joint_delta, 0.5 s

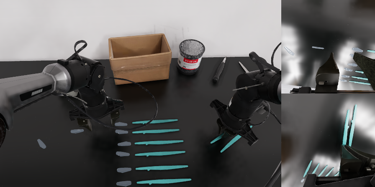R joints 16 105 -59 2 46 74, 306 -213 30, 0 0 -100, -85 -53 0, 6. L joints -27 114 -75 1 57 -38, 335 147 42, -1 1 -100, 24 -97 -1, 60. Camera 22 29 593, 61 0 -79, -1 -100 -1

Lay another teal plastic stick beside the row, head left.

R529499454492540274494 L614409624497456473501
